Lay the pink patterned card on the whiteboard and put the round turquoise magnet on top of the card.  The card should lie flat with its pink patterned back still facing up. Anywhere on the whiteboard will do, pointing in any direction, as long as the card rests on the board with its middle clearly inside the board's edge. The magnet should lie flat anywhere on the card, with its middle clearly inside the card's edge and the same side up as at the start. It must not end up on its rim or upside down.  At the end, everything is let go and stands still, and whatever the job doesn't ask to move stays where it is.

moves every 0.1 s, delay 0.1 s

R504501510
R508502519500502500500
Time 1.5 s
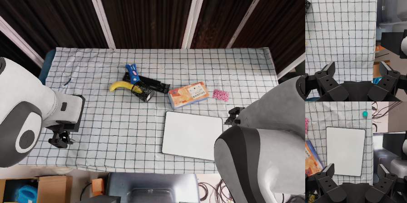C566 R560639279500600502492502400085e551555160 L435638288501600499495499400085e427555170

R516508537
R523515553498504500500
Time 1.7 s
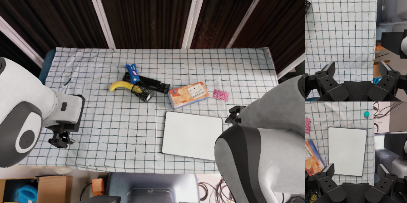C566 R560638281500600504491504400085e551554161 L435638288501600499495499400085e427555170

R531528569497504500500
R535539579495504500500
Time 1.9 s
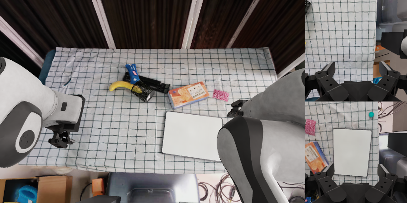C566 R563638288499600506489506401085e551552167 L435638288501600499495499400085e427555170

R537550583494504499500
R537557584494504499500
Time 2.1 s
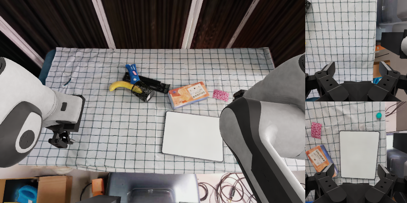C566 R567643298499600506486506401085e552548180 L435638288501600499495499400085e427555170

R536562581495504499500
R535565578496504499500
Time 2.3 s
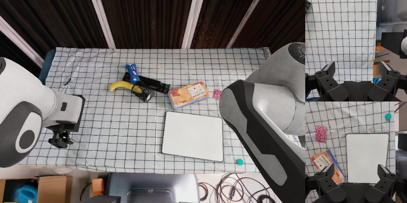C566 R574652312500600504482504402085e555547200 L435638288501600499495499400085e427555170

R532567574496505500500
R530568571497505500500
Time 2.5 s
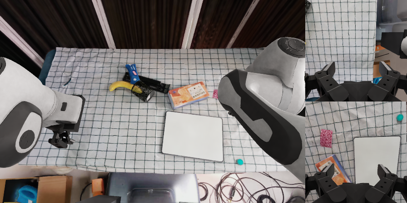C566 R577659320500600503481503402085e556548211 L435638288501600499495499400085e427555170

R527571568497505501500
R525573566498506501500
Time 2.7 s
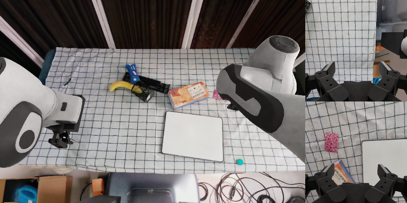C566 R582669329501600502478502402085e559552224 L435638288501600499495499400085e427555170

R522572560498506501500
R520569554499506501500
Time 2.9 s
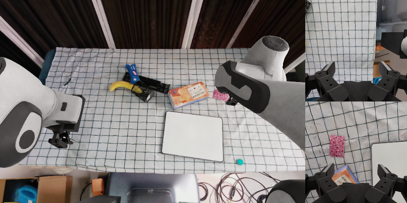C566 R585678337501600501476501403085e561557236 L435638288501600499495499400085e427555170

R516560545499506501500
R513552538500506501500
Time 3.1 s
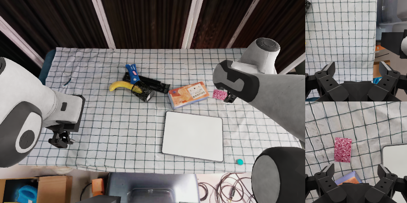C566 R588688344501600500474500403085e562564246 L435638288501600499495499400085e427555170

R509539529500506501500
R507530522500505501500
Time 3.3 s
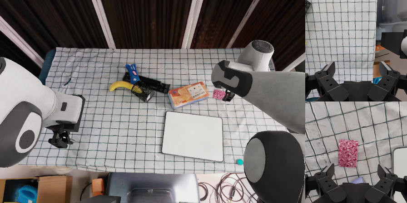C566 R590697350501600500472500404085e564570253 L435638288501600499495499400085e427555170

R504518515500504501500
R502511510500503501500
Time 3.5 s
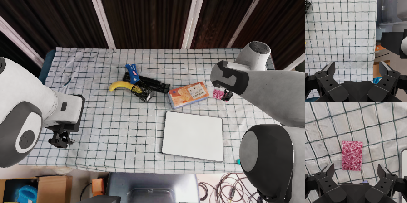C566 R591700352501600500471500404085e564573256 L435638288501600499495499400085e427555170

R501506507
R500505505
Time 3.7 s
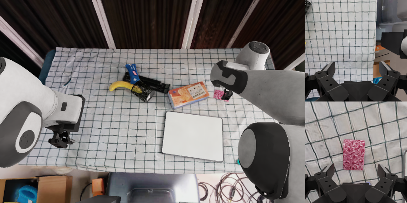C566 R591700352501600500471500404085e565574256 L435638288501600499495499400085e427555170

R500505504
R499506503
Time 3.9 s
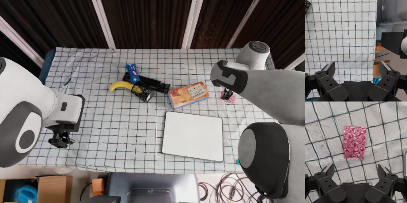C566 R591700353501600500470500405085e565574256 L435638288501600499495499400085e427555170

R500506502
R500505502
